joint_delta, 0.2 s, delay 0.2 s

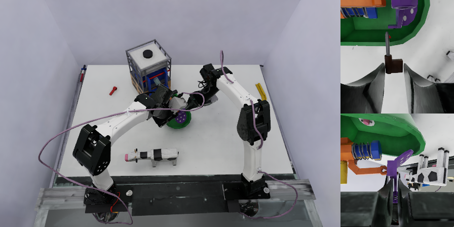R joints 20 123 109 -72 -32 79, 355 -52 151, -11 51 -85, -86 -49 -18, 5. L joints -40 98 80 -44 5 22, 304 60 135, 31 -36 -88, -87 -49 -11, 30. Camera -169 60 981, 52 -3 -86, -3 -100 2

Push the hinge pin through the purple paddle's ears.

R500500500500500500495 L498495503522487495470
